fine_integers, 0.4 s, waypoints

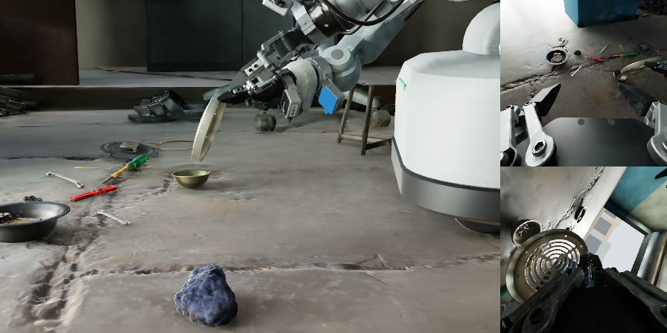R 364 -22 174, 72 68 -14, -31 49 81, 2. L 291 194 224, 80 -15 -59, -15 -99 5, 101. Camera 123 1202 303, 15 -97 -20, -99 -15 0
36427,-2179,17360,1887,18786,12436,219,29078,19411,22366,26933,-1656,13666,10140

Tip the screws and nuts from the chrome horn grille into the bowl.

37375,-5068,18860,5112,20005,13202,0,29078,19411,22366,26933,-1656,13666,10140
